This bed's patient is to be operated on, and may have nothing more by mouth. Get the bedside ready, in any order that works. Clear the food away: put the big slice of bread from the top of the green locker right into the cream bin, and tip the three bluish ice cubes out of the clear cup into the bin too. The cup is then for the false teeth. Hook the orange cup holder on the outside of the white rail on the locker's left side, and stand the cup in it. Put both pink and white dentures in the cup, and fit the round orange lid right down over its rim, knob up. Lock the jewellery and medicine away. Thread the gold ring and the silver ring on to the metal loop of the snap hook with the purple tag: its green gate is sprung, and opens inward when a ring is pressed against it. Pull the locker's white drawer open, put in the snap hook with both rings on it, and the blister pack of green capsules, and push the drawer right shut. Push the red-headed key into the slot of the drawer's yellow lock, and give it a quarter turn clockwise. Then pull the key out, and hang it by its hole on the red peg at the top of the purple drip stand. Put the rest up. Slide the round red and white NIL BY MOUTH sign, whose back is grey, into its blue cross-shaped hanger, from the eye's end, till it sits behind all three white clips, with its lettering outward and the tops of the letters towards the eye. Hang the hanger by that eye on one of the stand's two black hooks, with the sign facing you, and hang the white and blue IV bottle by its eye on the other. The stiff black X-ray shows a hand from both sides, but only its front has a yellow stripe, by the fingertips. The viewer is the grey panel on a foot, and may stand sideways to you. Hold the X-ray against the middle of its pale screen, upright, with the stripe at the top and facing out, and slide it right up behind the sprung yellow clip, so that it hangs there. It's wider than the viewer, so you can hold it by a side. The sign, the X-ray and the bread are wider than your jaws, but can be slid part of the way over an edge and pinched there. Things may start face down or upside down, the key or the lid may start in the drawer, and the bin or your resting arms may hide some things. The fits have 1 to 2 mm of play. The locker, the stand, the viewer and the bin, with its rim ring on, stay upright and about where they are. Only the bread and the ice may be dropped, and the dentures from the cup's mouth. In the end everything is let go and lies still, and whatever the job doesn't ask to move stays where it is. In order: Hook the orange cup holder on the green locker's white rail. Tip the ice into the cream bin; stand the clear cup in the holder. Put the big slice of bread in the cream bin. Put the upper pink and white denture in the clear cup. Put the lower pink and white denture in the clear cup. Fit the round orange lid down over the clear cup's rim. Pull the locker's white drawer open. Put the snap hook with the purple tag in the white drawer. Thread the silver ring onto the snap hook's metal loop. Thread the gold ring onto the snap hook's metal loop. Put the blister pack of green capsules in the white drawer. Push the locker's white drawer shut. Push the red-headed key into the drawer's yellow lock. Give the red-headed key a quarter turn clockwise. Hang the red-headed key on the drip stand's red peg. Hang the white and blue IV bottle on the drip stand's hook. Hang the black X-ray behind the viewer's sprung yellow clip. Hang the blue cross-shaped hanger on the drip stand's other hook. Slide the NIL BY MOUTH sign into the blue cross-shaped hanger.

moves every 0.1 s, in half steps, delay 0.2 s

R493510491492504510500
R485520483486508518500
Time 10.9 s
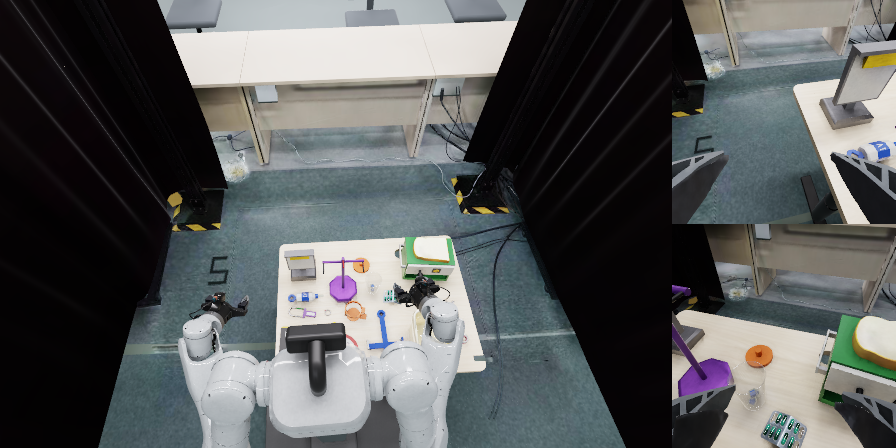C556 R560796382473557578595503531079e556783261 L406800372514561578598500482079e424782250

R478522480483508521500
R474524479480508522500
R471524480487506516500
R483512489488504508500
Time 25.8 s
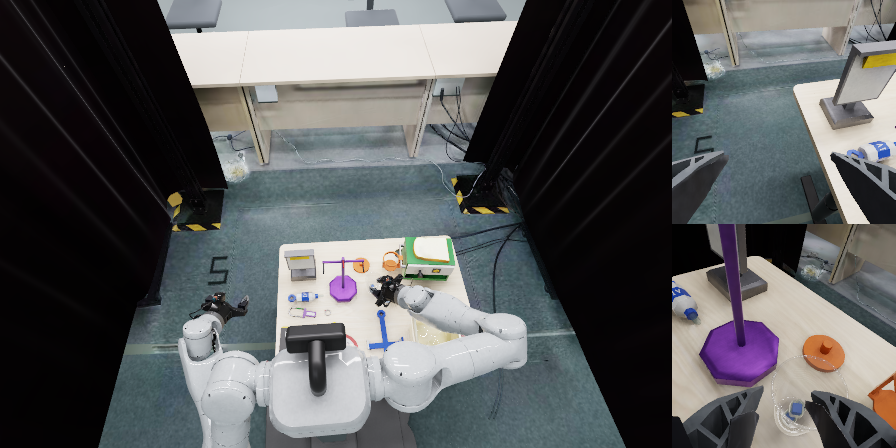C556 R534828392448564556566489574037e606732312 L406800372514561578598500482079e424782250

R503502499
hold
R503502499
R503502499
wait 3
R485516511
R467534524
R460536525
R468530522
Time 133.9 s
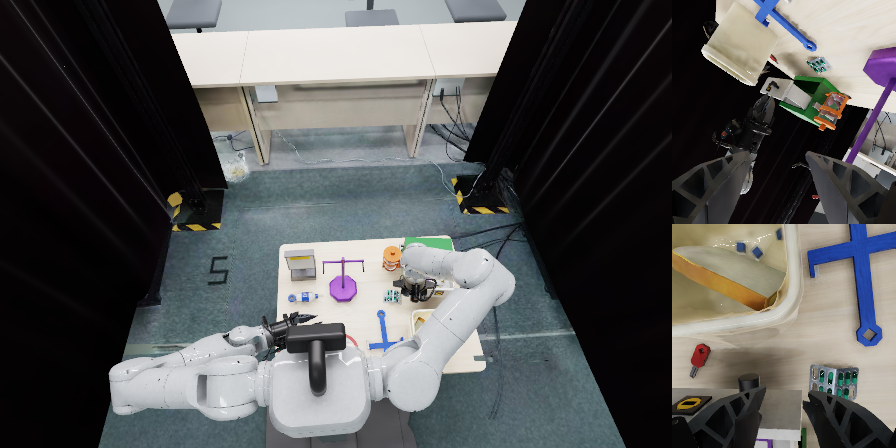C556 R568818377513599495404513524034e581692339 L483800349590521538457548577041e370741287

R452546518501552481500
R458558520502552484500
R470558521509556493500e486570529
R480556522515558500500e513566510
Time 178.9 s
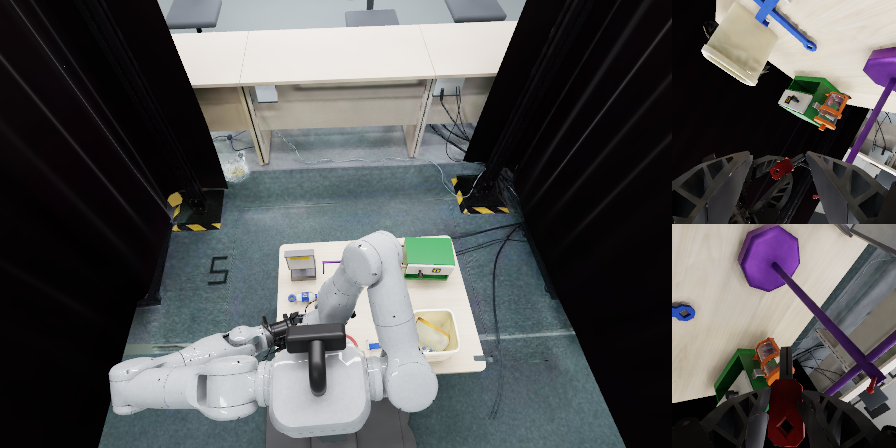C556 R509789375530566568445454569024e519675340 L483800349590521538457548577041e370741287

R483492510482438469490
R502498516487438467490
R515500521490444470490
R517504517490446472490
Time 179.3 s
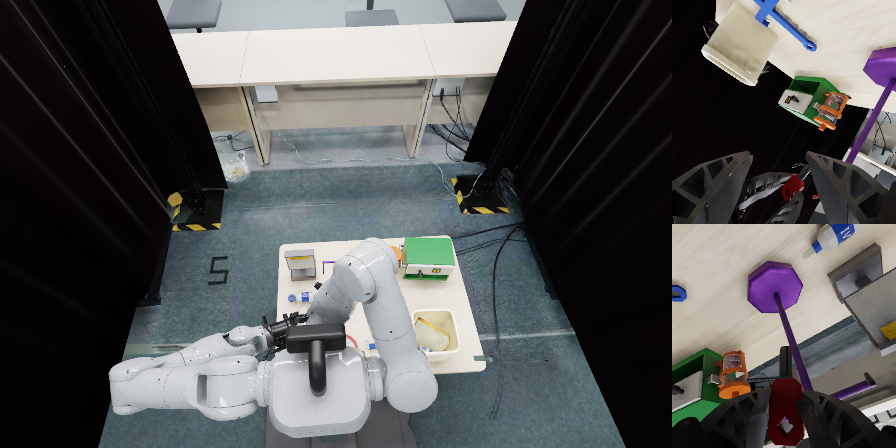C556 R501788376511573568410478538024e513666328 L483800349590521538457548577041e370741287

R518502520491448473490e508490490
R515506527494462478490e523498518
R512512530494480489490
R505512536498492495490
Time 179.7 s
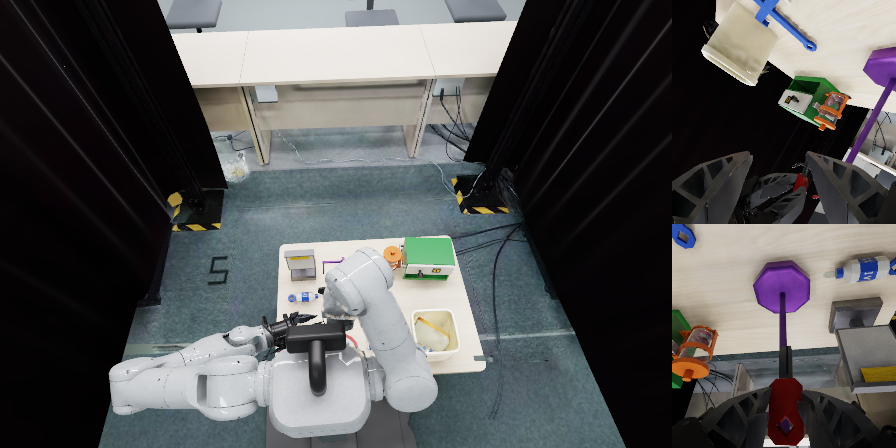C556 R503789380500576565400498502024e511663323 L483800349590521538457548577041e370741287

R504510538e526514538
R501508520e532508534
R500506504
hold
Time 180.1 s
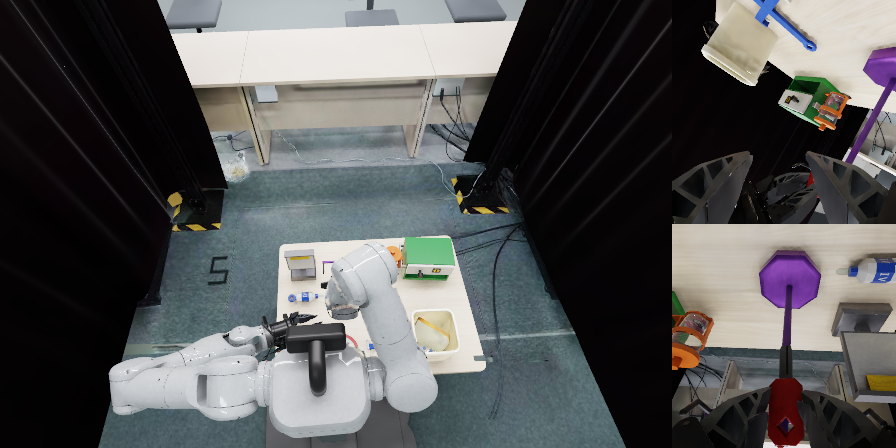C556 R503791387499577564400501498024e514665327 L483800349590521538457548577041e370741287

hold
hold
R502490505
R502480507
R502478512e534486501
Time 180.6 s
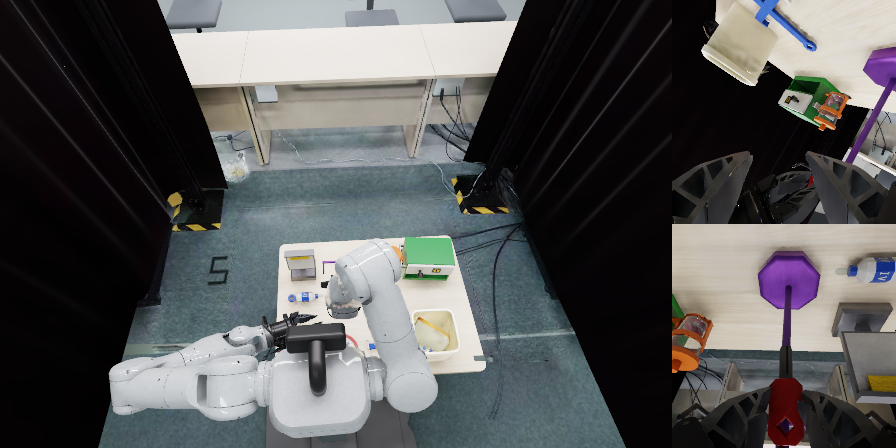C556 R503791386499577563400501498024e517665329 L483800349590521538457548577041e370741287

R501484513e538492508
R498494506
hold
hold
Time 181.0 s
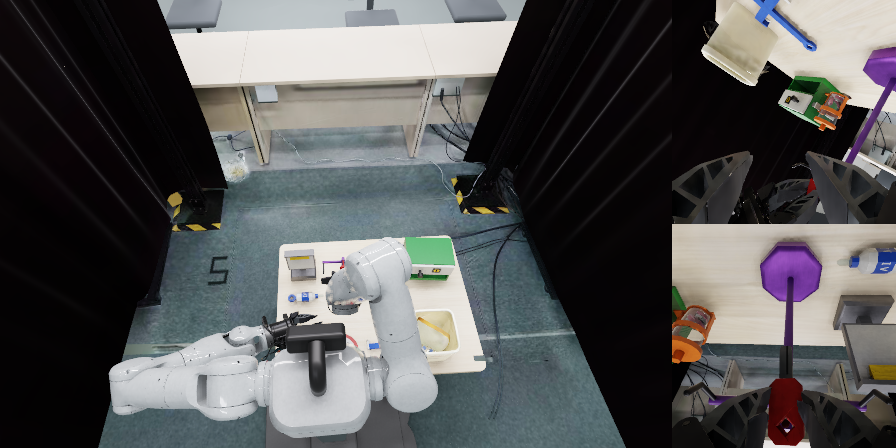C556 R504787389500577564400501499024e520663329 L483800349590521538457548577041e370741287

hold
R497504501
R499506502
R500504504
R500504506e518504514
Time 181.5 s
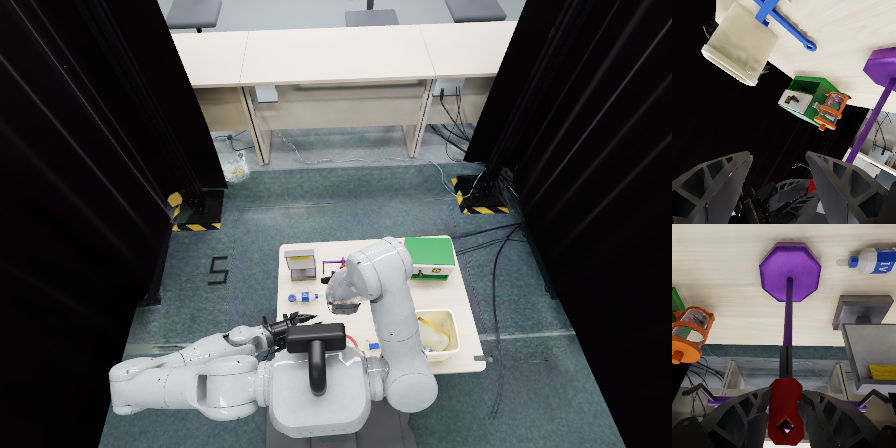C556 R504788389500577564400501499024e521663329 L483800349590521538457548577041e370741287

R499504504e517504511
hold
hold
hold
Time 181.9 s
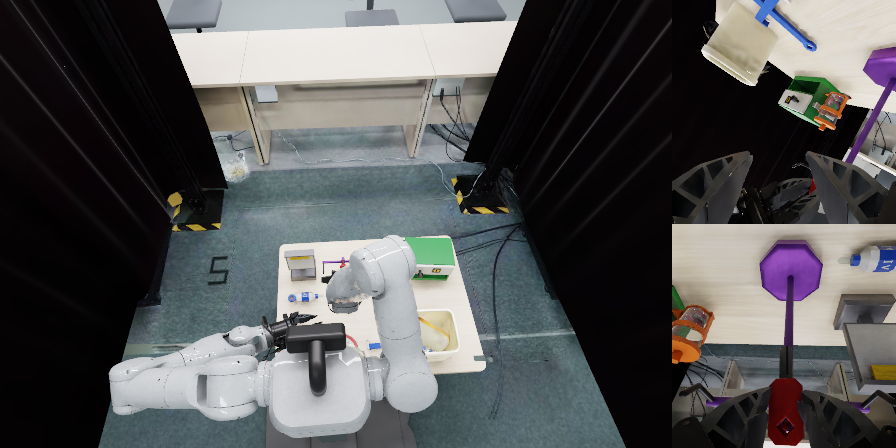C556 R504788390500577564400501498024e523664331 L483800349590521538457548577041e370741287

R499502504
R499502508
R499504513
R500504515
R502506518e514508514
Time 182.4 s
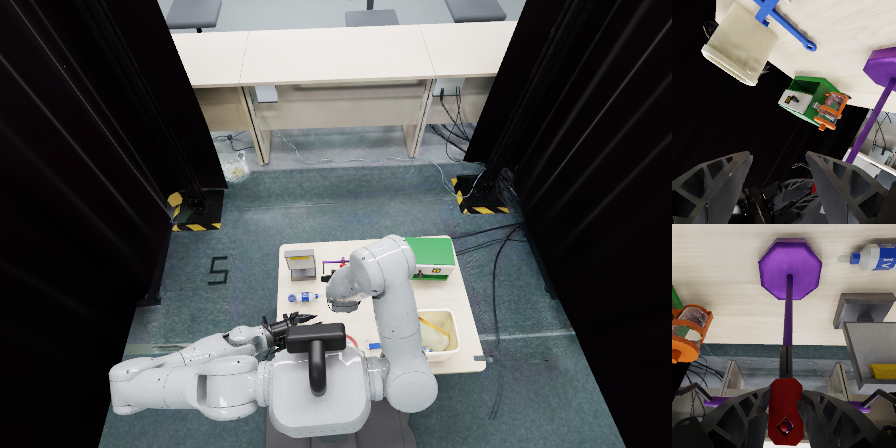C556 R503788391499577564400500499024e523665332 L483800349590521538457548577041e370741287

R501506520e515508517
R502504512
hold
hold
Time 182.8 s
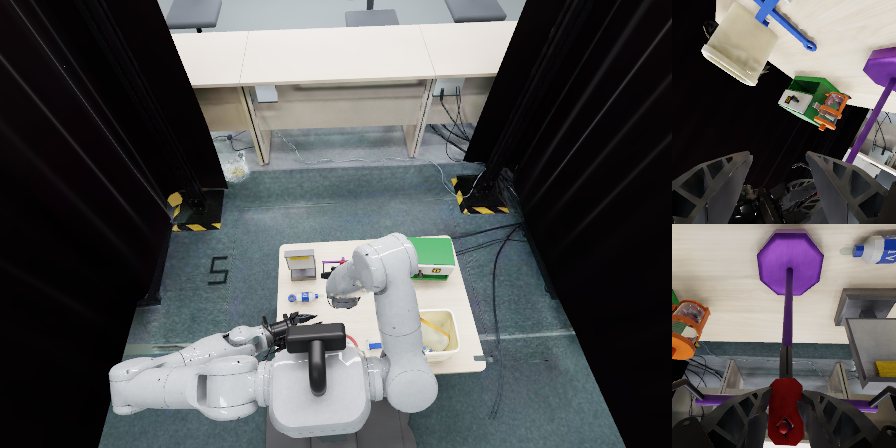C556 R503789394499577564400500498024e525666334 L483800349590521538457548577041e370741287

hold
R503502499499500502514
R502500501499500502514
R502500501500500500512
hold
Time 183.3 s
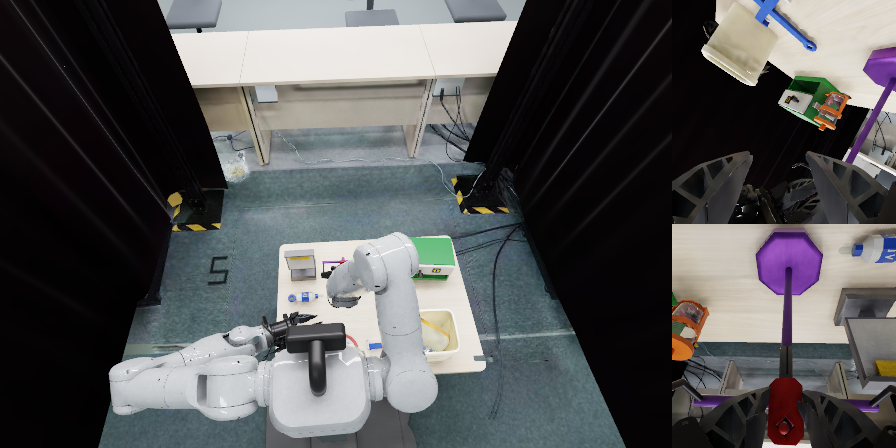C556 R503789394498577564400499498035e525666334 L483800349590521538457548577041e370741287

hold
hold
hold
hold
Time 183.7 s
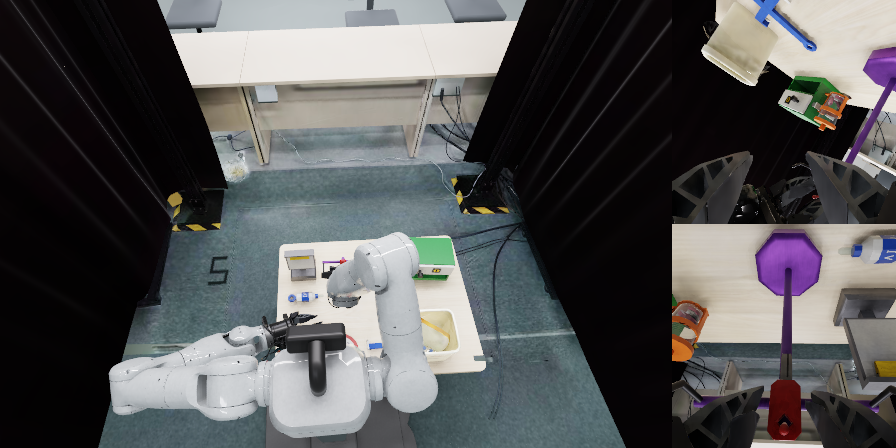C556 R503789394498577564400499498037e525666334 L483800349590521538457548577041e370741287

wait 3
R500480483500500500522
R500462468500500500522
R489452451497508503512
R482452441495516507500
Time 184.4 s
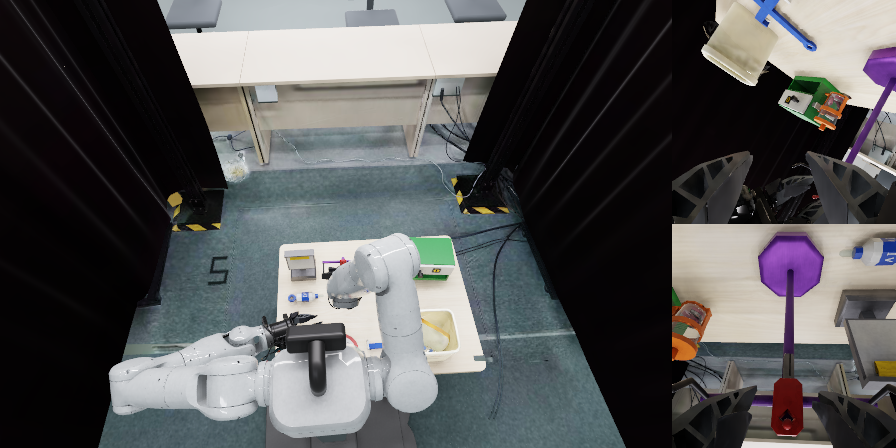C556 R504786391499577563400500498058e526664331 L483800349590521538457548577041e370741287

R470462439492522510500
R466474439491528512500
R458496455491530512500e512510520
R456514470489532513500e502526539
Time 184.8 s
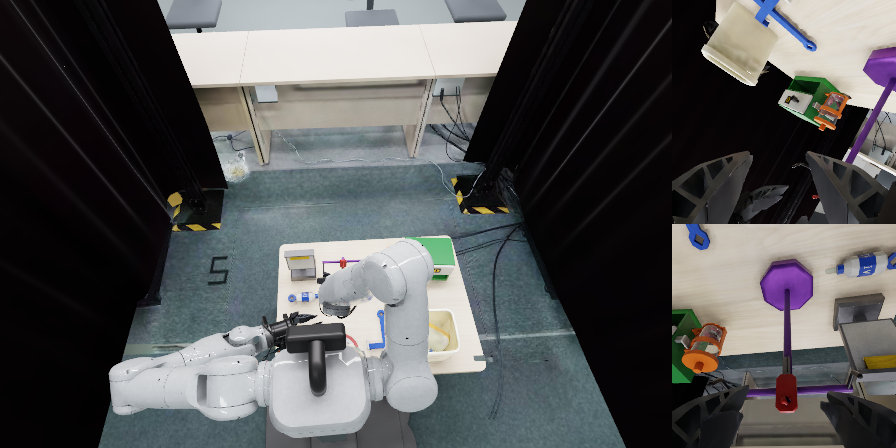C556 R501779379506581558402496517059e530660326 L483800349590521538457548577041e370741287

R450544485485538516500
R448560496485542516500
R442588509481548516500
R438604521480552518500
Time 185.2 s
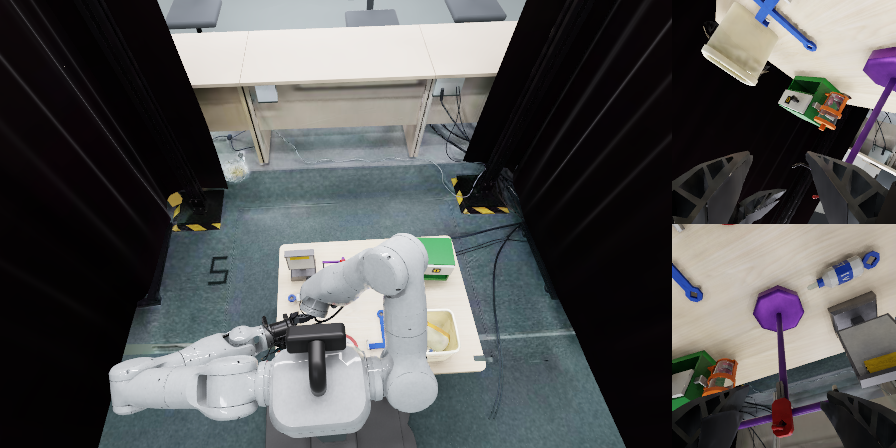C556 R492786376514586549411489545059e527668335 L483800349590521538457548577041e370741287

R438614525480554518500
R438618525478554517500e474634571
R440618528478554517500e477640558
R438618525480556518500
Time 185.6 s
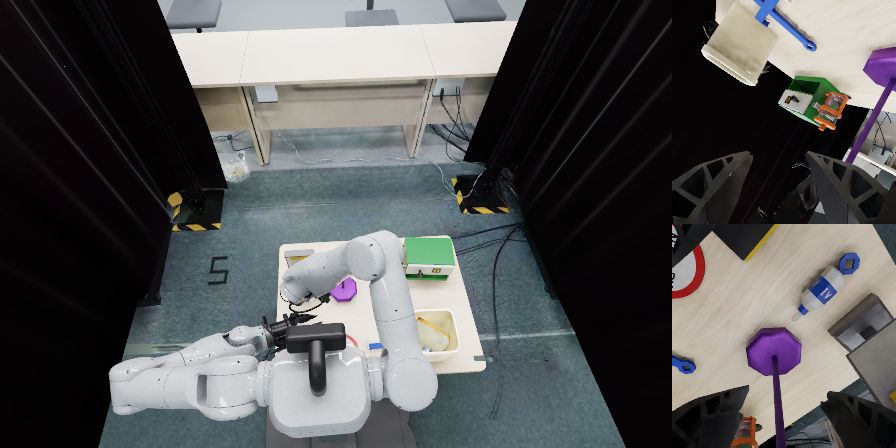C556 R480807382518594530437488576059e520689349 L483800349590521538457548577041e370741287

R440614526480554518500
R443610525481552516500
R453592522484544513500
R460578514487536512500
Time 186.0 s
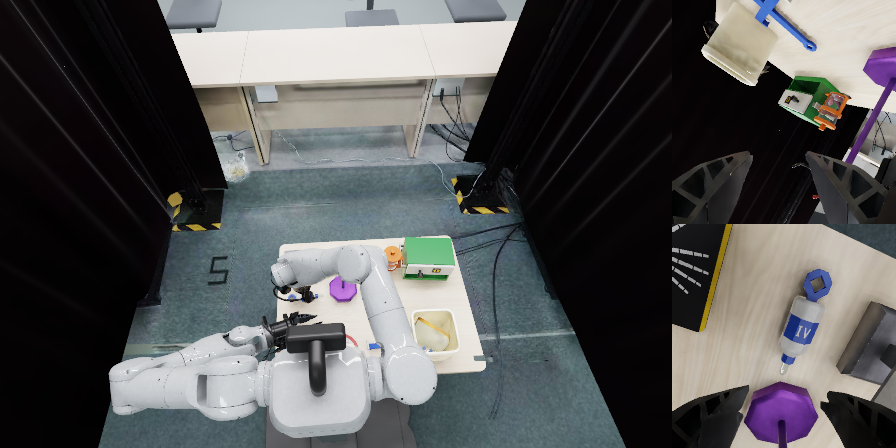C556 R468829388514598510473494596059e514715355 L483800349590521538457548577041e370741287

R472556510492526510500
R483538506493516506500
R489518500497508503500
R495508502
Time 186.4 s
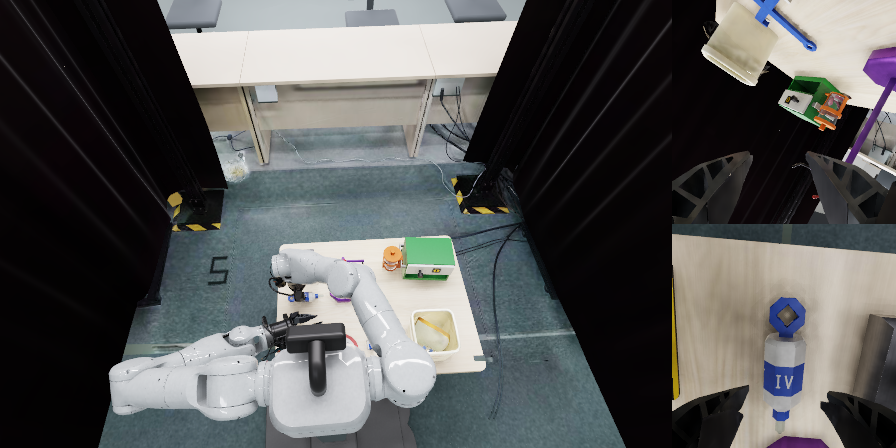C556 R462840390509600501492500600059e509731352 L483800349590521538457548577041e370741287

Re506510500
hold
R498500495
R502500501
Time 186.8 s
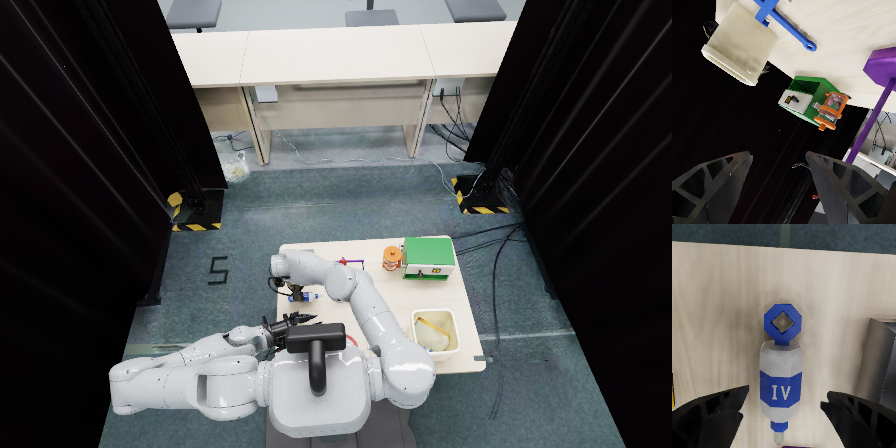C556 R462841391509600502492499600059e508734351 L483800349590521538457548577041e370741287

hold
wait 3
R504526500
R508552497
R508558490
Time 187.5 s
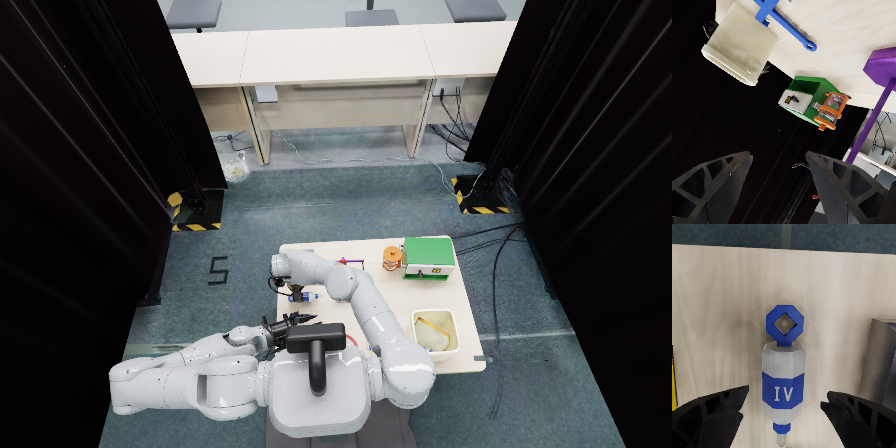C556 R462843392509600501493499600059e508736350 L483800349590521538457548577041e370741287

R504550491
R500528496
R498510495
hold
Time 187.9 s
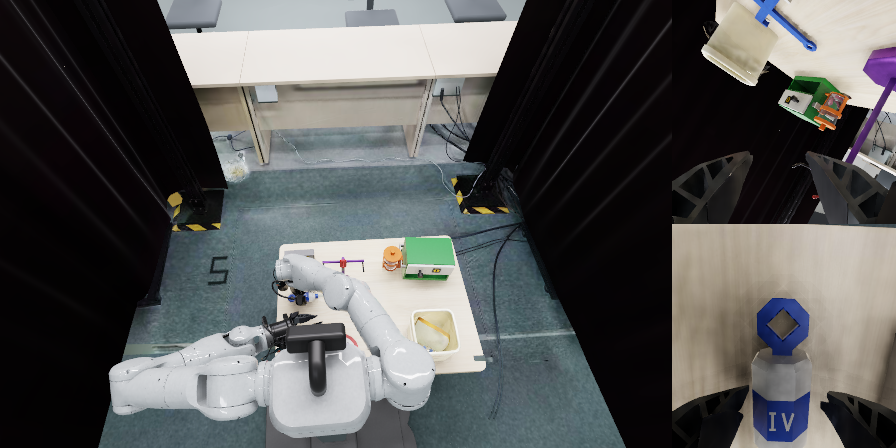C556 R464852390509600501494500600059e506743347 L483800349590521538457548577041e370741287

hold
hold
R498500499500498500460
R498500499500498500460
R500500500500500500460
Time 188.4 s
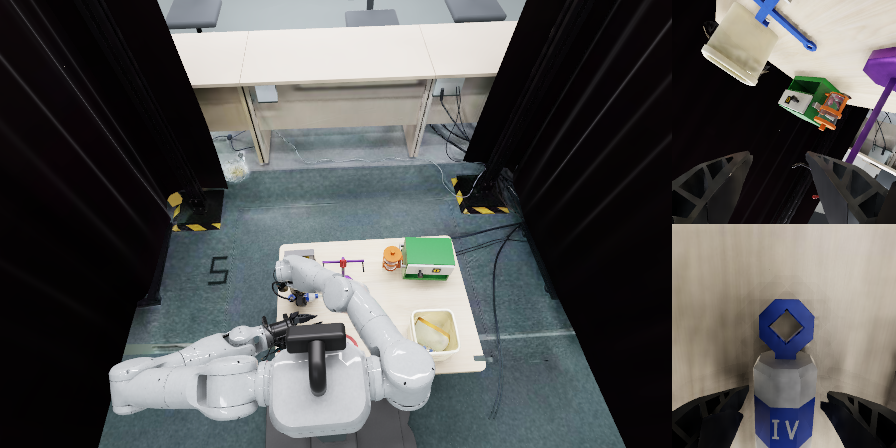C556 R463852390509600501493500600045e505744347 L483800349590521538457548577041e370741287

R500500500500500500463
R500500500500500500463
R500500500500500500463
hold
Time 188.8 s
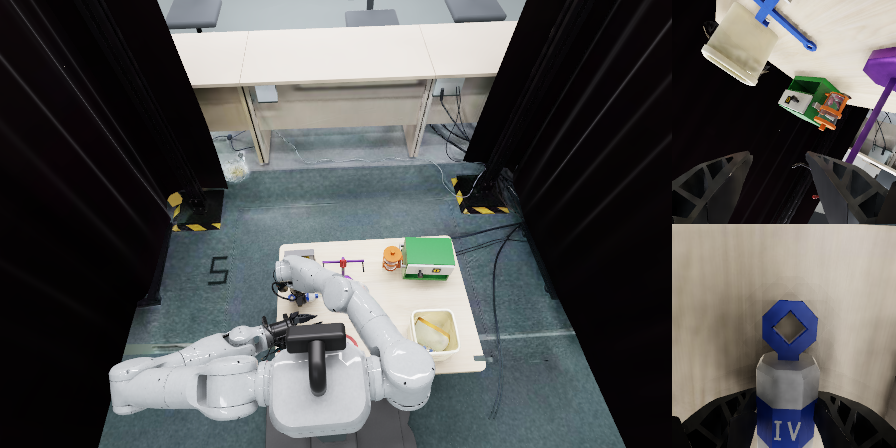C556 R463852390509600501493500600038e507742348 L483800349590521538457548577041e370740286

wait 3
R500478500 L473510502
R500454500 L444522506
R509450499507500505490 L401540510
R517458494512500509490 L377550512
R526466478511498511490 L375554513
R526468474515498512490 L385548513
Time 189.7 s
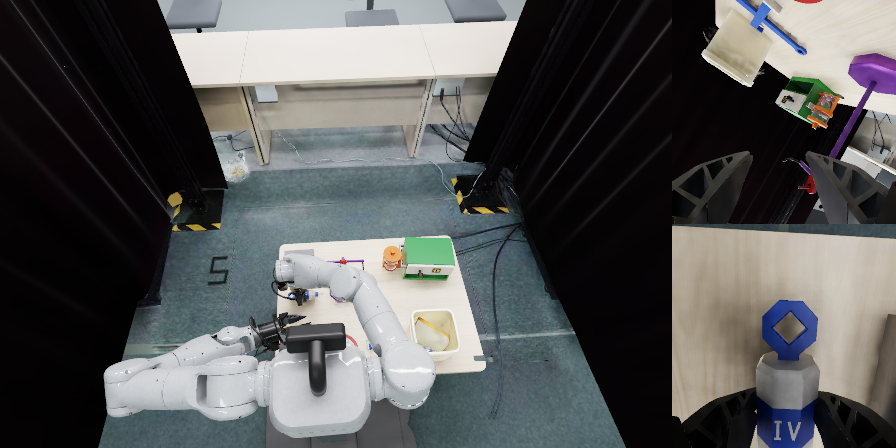C556 R465845389506600505493495600038e515735353 L466806350591519537458548577041e369737285

R533474466518498516490 L415534507
R537476461519498518490 L441526507
R546476456520500519490 L473512502
R547474452523500522490e604490498 L493506502
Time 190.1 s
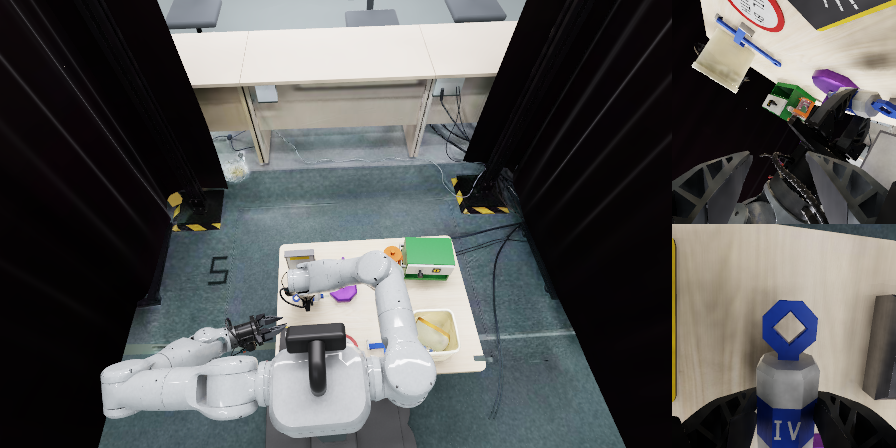C556 R472840384496598520492480598038e535729358 L448813352590521537457548577041e369736284

R558472441526500526490e608490487
R569466446533498526490
R581460448532506532490
R592456448530512538490
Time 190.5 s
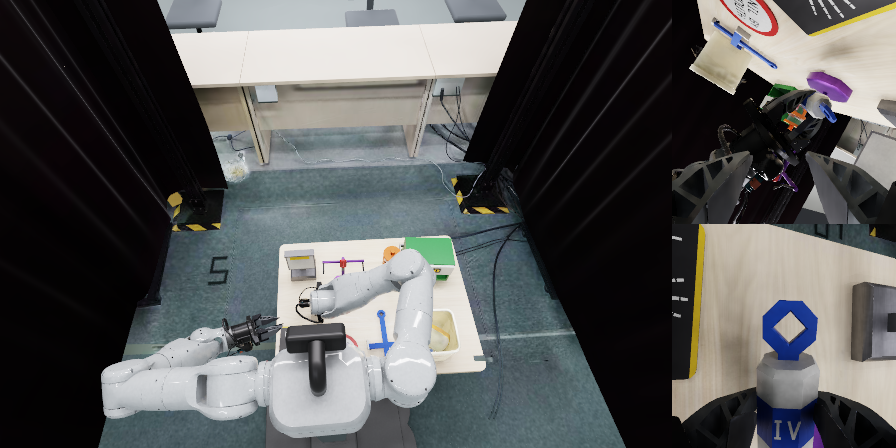C556 R481834377480590539497460591038e556729357 L447813352590521538457548577041e369736284

R599450468524522542490
R601446484518530546490
R596442508516536547490e620498388
R592444517511540547490e600498385
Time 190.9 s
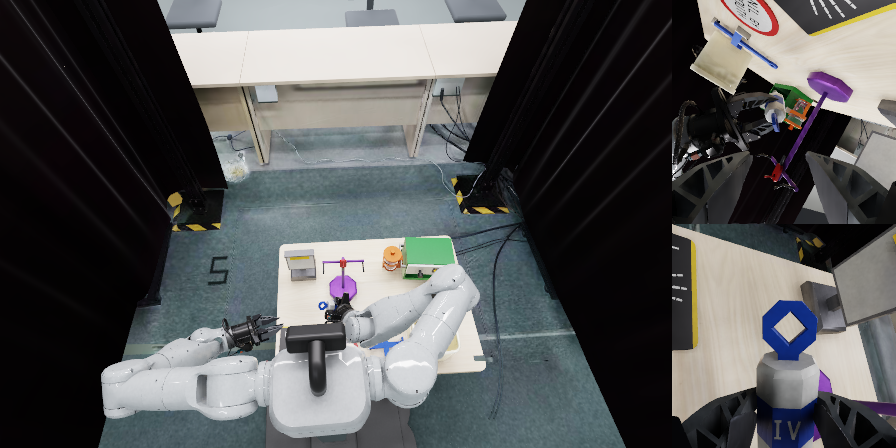C556 R498823371461569561522442579038e582730344 L447813352590521538457548577041e369736284

R577450522508546546490
R563456521506546545490
R541460516504546545490
R533466515501548541490
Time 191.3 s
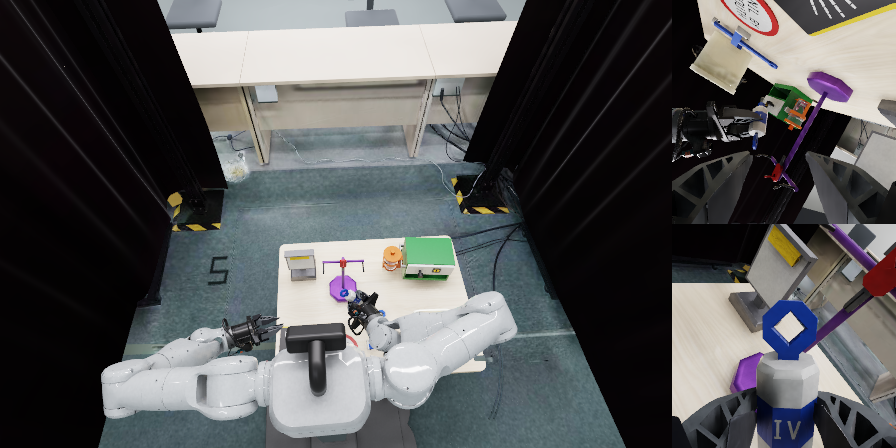C556 R515809375463546580567454558038e600731325 L447813352590521538457548577041e369736284

R515470510498548542490
R504474510498548542490e480548512
R499476508499544540490e478554511
R500480506498544538490
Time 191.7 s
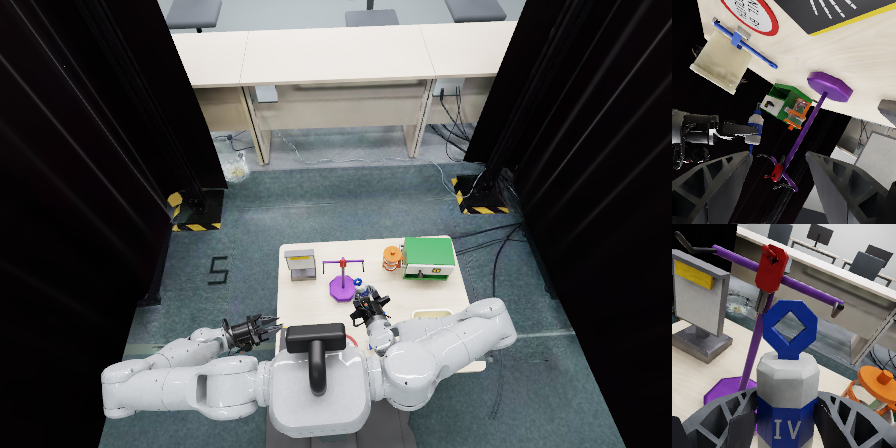C556 R521803379482537591594478527038e599736324 L447813352590521538457548577041e369736284

R497484503498532527490
R492486503499520519490e489536496
R497494501500510511490e499524487
hold
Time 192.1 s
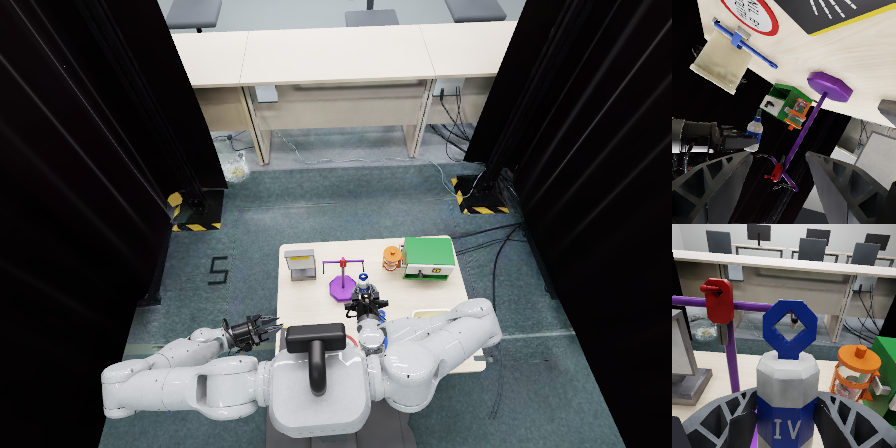C556 R522799380497536593600497504038e595743326 L447813352590521538457548577041e369736284

hold
hold
hold
R501502513
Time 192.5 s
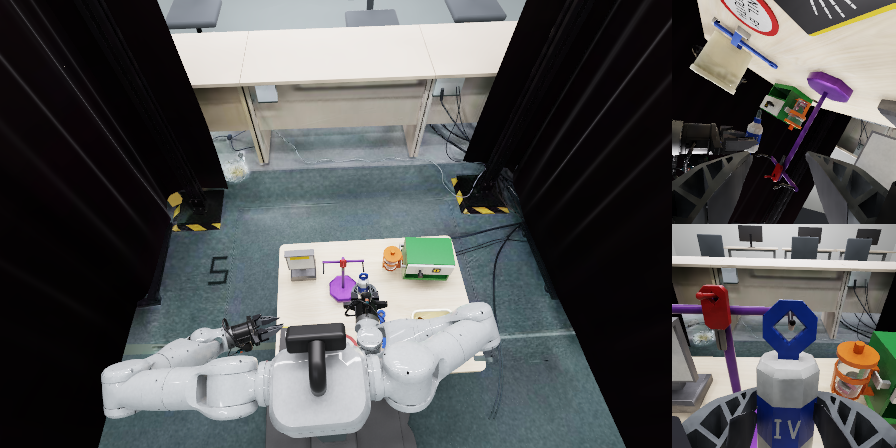C556 R521799380498536593600500502038e595745325 L447813352590521538457548577041e369736284

R500506526
R501508530501500498490
R498506532503500497490e500516489
R498508527507500498490e498524484
R501516520508500501490
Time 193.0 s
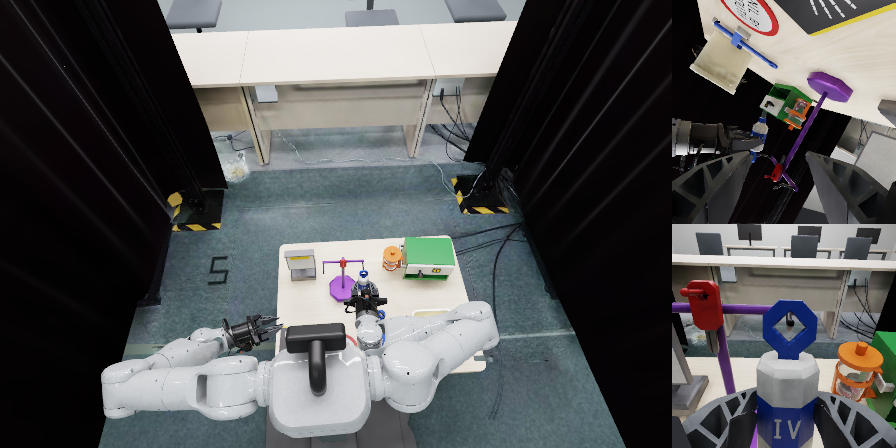C556 R521801386499535594600499502038e595746325 L447813352590521538457548577041e369736284

R499516519508500501490
R498514521509500499490
R496510520513500499490e492528488
R498508521517500500490e490534481
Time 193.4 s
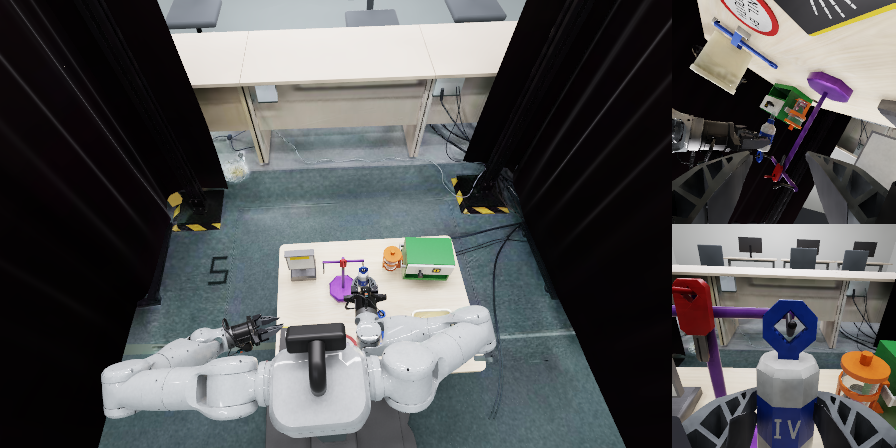C556 R522803390499530595600500501038e594750324 L447813352590521538457548577041e369736284

R498510521519500501490
R498510521519500501490
R499510514515500500490
R498512510513500499490e491532479
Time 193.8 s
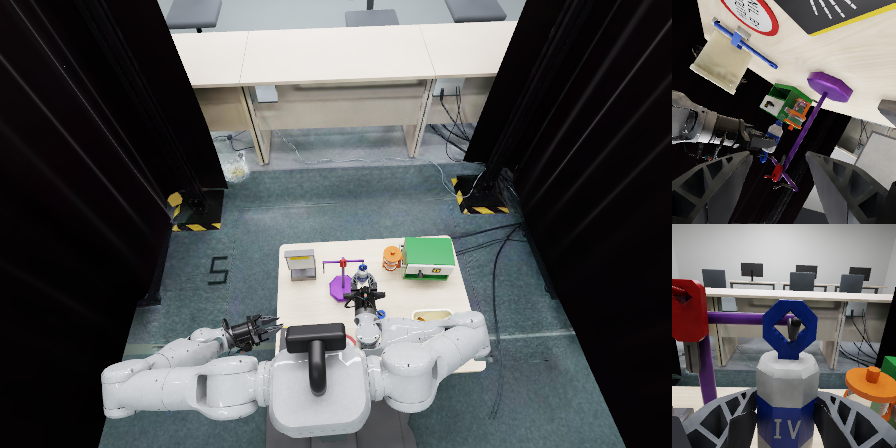C556 R521804395499515599600500501038e591756322 L447813352590521538457548577041e369736284

R499510504506500500490e496524477
R503510497
hold
hold
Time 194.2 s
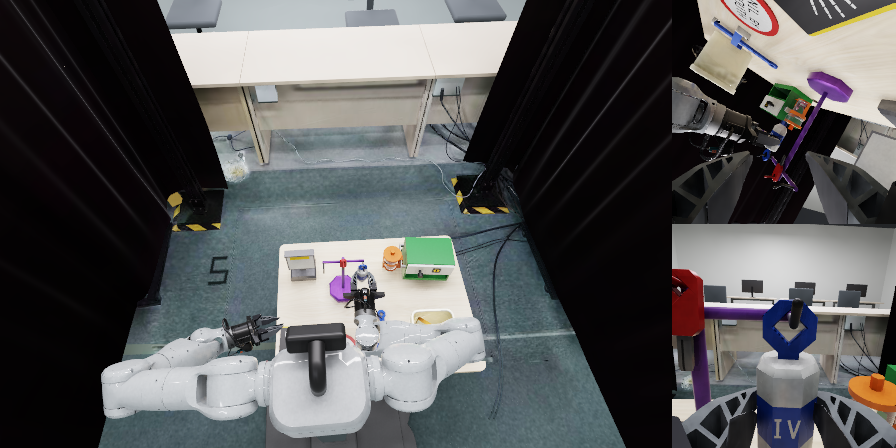C556 R521805396499509600600500501038e590759320 L447813352590521538457548577041e369736284

hold
R500500500500500500515
R500500500501500498515
R500500500501500498513
hold
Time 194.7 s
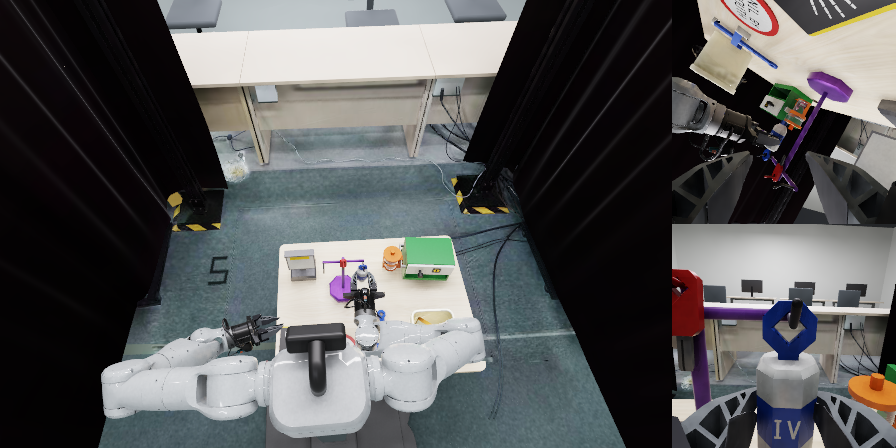C556 R521805396499509600600500501050e590760320 L447813352590521538457548577041e369736284

hold
hold
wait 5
R501500477 L504512495489494511532
R499496452 L510526491478488523532
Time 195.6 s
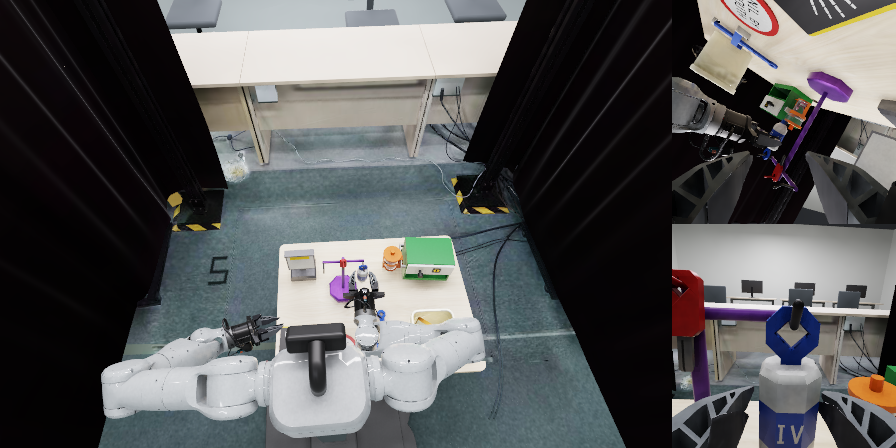C556 R521805396499508600600499501052e590760319 L447813352590521538457548577041e369735284

R516500433 L520536482466482536519
R532500429e536496430 L525542480462478543500
R553504433e545486419 L531540476461478545500
R567510434 L532538478459478544500
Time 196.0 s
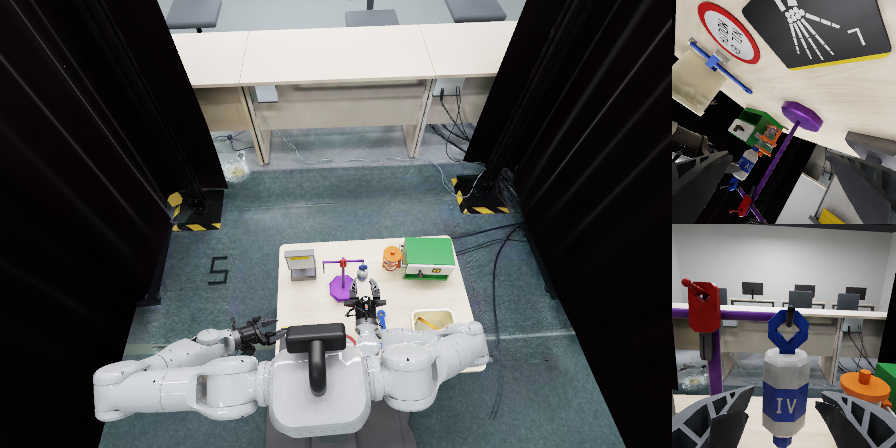C556 R523803385498507600600499502052e593759314 L449823350574552541434549557073e368731283

R553506452 L533536481462478543500
R536504469 L536534484462478543500
R517500485e513490468 L534538484462478543500
R507500494e507500471 L535536488462480543500
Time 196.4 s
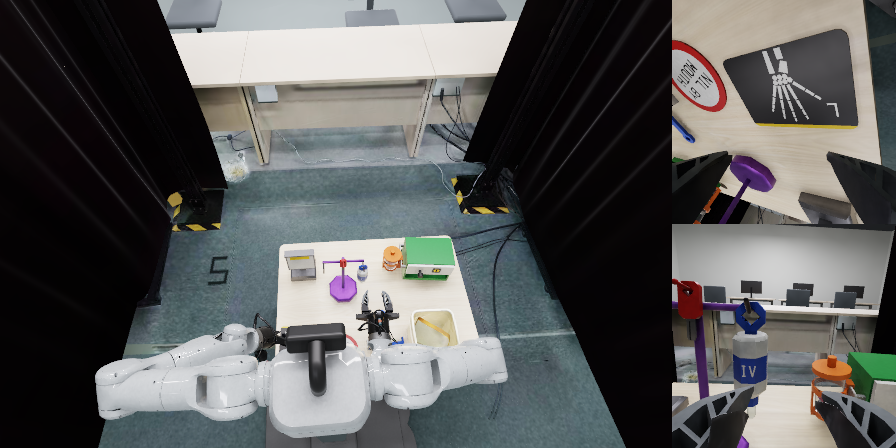C556 R534804375499508600600499501052e599755304 L453834344542586530410535527073e371738287

R505500498 L533538487462480541500
L529538492464480542500e592620573
L525528497476486529500e575582555
L517518500484490518500
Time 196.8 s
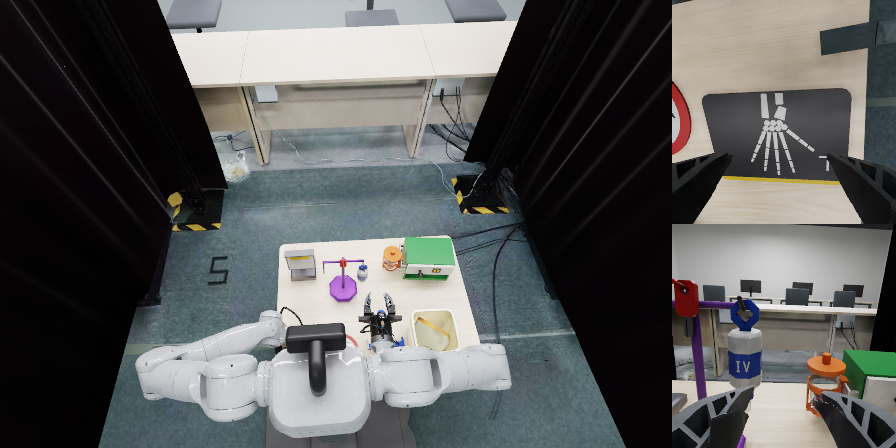C556 R534805374499509600600499501052e600755300 L457842340512599510401511507073e379756298

Re502502484 L504510501492494510500
Re502502484 L502502505
L497500503
hold
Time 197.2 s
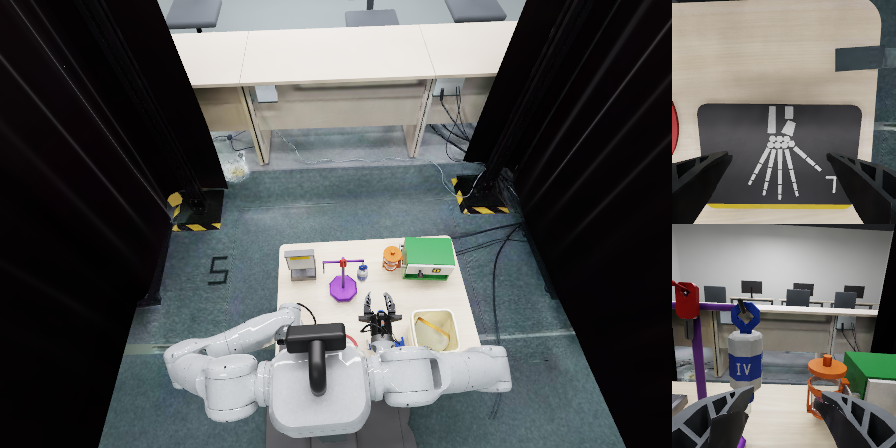C556 R535804374499508600600499501052e600755299 L460845340500600499400500500073e390767305

hold
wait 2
L500512478
L498524456
L502534436
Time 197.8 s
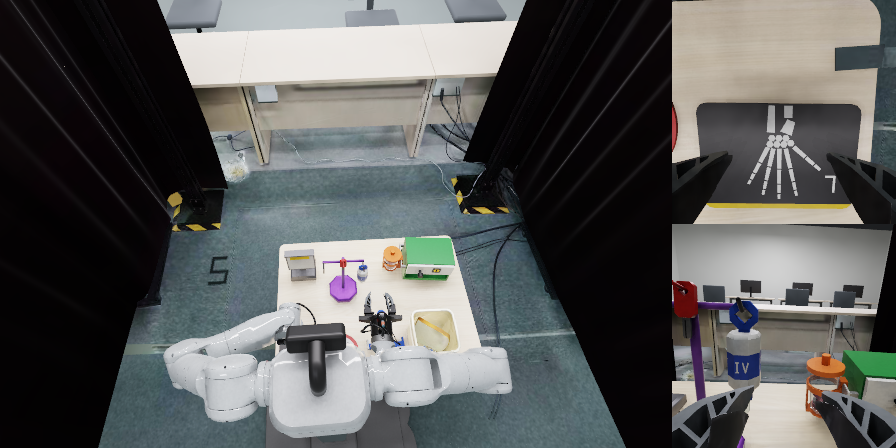C556 R535804374499509600600499501052e601755298 L460846340500600501400500499073e389767304

L502534436
L502530458e497498497
L501526481e500496511
L496518500
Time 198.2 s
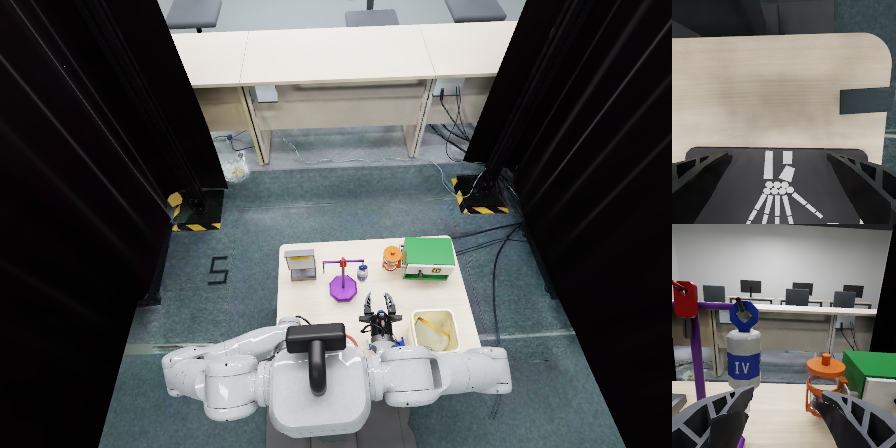C556 R535804374499509600600499501052e601755298 L460852328501600499400501500073e388767301

L497512501
L502508501
L503506499
L503504499
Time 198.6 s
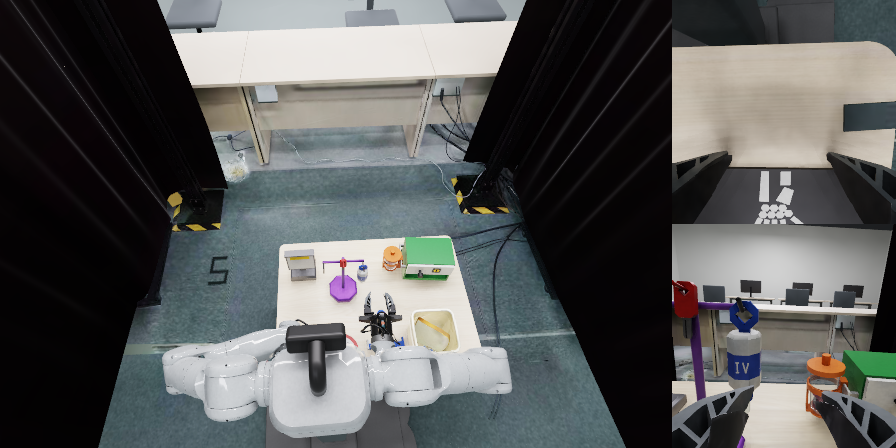C556 R535804374499509600600499501052e601755298 L459855329500600499400500500073e388767302

L503504499
L503504499
L503504499
L503504499
L503504499
L503504499
L503504499
L503504499
L503504499
L503504499
L503504499
L503504499
L503502499
L503498499
L503498508500496500500
L505500515500494500500
L506500524502488501500
L507500526502484501500
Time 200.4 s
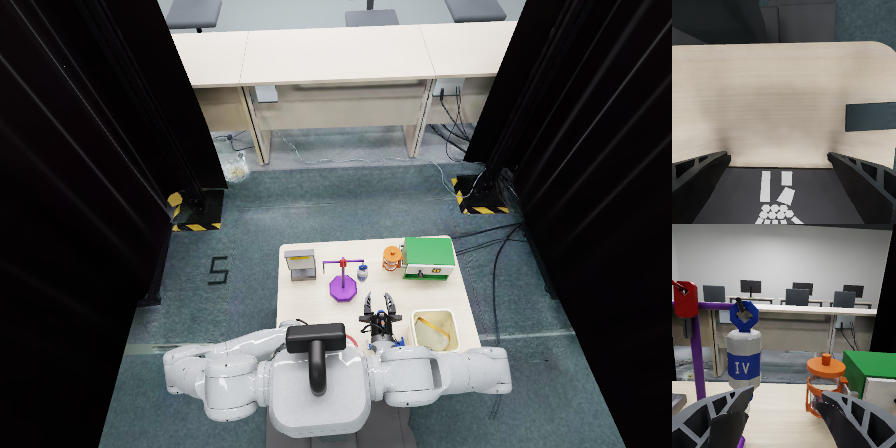C556 R535804374499509600600499501052e601755298 L460855329500600499400500498074e389767302

L509500527500482500500e508498523
L508500529500480500500e509496527
L507498531502480501500
L509500527500478500500
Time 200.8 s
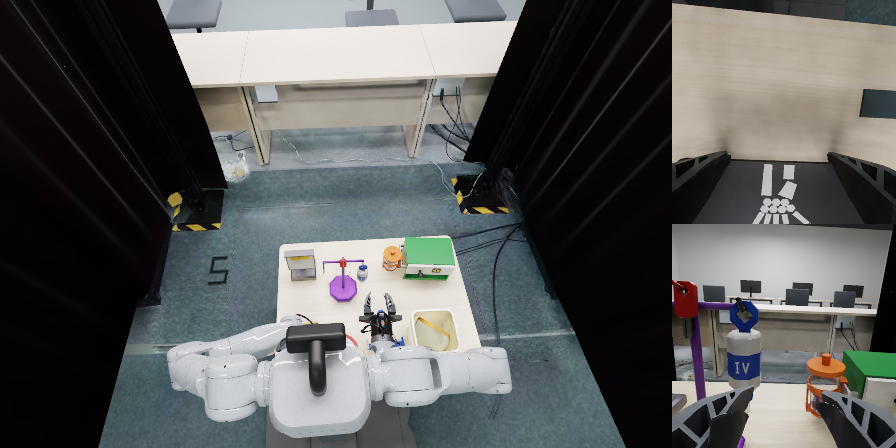C556 R535804374499509600600499501052e601755298 L461855335500600500401500484074e391768305

L508500529501478498500
L507500531503478499500
L506500528500478500500e509498521
L504500527498478499500e508496524
